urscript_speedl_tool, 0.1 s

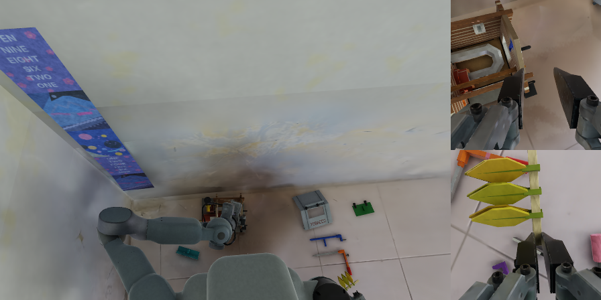R 531 1488 -44, 26 89 38, 54 20 -82, 7. L 63 1314 276, 31 87 38, 94 -22 -27, 27. Camera 1572, -1 91 41, 100 1 0

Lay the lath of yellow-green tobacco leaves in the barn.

speedl(in_tool([-0.011, -0.059, -0.014, 0.08, 0.06, -0.42]), a=5) # right
rq_move(255) # right
speedl(in_tool([0.018, 0.100, 0.006, -0.19, 0.29, 0.05]), a=5) # left
rq_move(187) # left
